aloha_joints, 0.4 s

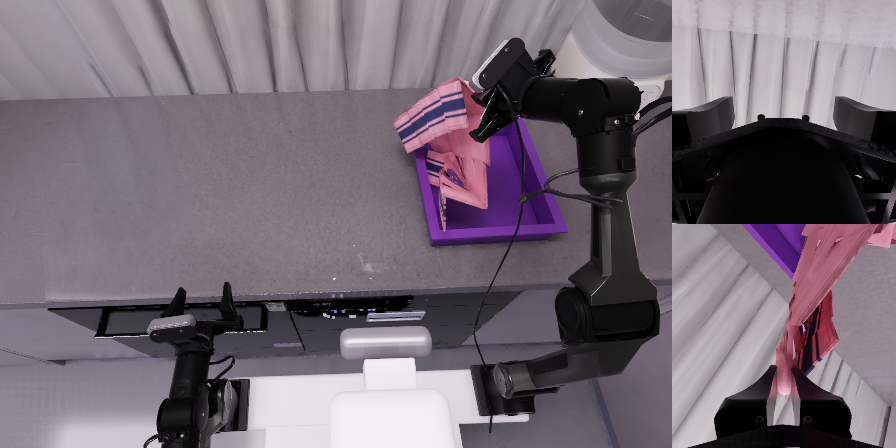R joints 3 92 -117 15 69 -49, 414 -226 354, 76 26 -60, -58 68 -44, 12. L joints 1 1 2 -3 11 -3, 185 300 98, 99 1 -13, -3 99 -10, 86. Camera -86 43 817, 50 -1 -87, -5 -100 -2
[0.014, 0.012, 0.026, -0.049, 0.196, -0.045, 1.00, 0.059, 1.601, -2.039, 0.262, 1.210, -0.850, 0.13]

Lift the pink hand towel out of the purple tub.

[0.014, 0.012, 0.026, -0.049, 0.196, -0.045, 1.00, 0.059, 1.601, -2.039, 0.262, 1.210, -0.850, 0.00]
